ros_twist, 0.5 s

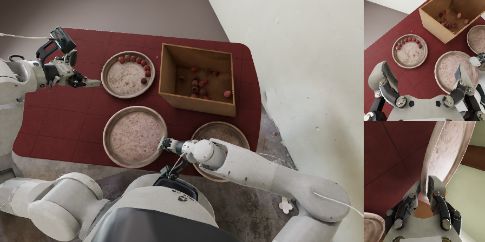R 270 164 83, -7 76 -65, -6 64 76, 12. L 355 446 329, 73 -32 -61, -39 -92 1, 126. Camera 151 17 899, 29 14 -95, 44 -90 0

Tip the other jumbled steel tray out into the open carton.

right_twist: {linear: {x: 0.018, y: 0.032, z: -0.078}, angular: {x: 0.00, y: 0.00, z: 0.03}}
right_gripper: {position: 0.000}
left_twist: {linear: {x: 0.000, y: 0.000, z: 0.000}, angular: {x: 0.00, y: 0.00, z: 0.00}}
left_gripper: {position: 0.126}
